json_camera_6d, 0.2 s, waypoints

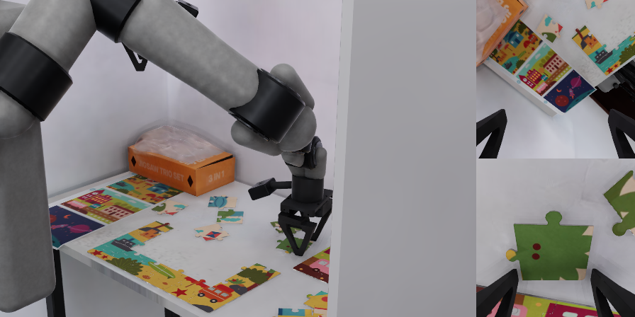R 124 154 1340, 1 94 34, 45 -31 84, 65. L -182 -188 1375, 1 93 36, 6 36 -93, 89. Camera 619, 0 -94 -35
{"right": {"position": [0.124, 0.154, 1.340], "rotation": [-0.891, -0.151, 0.428, 0.454, -0.309, 0.836], "gripper": 0.065}, "left": {"position": [-0.182, -0.188, 1.375], "rotation": [0.998, -0.027, 0.057, 0.063, 0.358, -0.932], "gripper": 0.089}}

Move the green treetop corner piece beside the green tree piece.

{"right": {"position": [0.123, 0.156, 1.340], "rotation": [-0.887, -0.156, 0.434, 0.461, -0.316, 0.829], "gripper": 0.050}, "left": {"position": [-0.183, -0.186, 1.376], "rotation": [0.998, -0.027, 0.057, 0.063, 0.359, -0.931], "gripper": 0.089}}
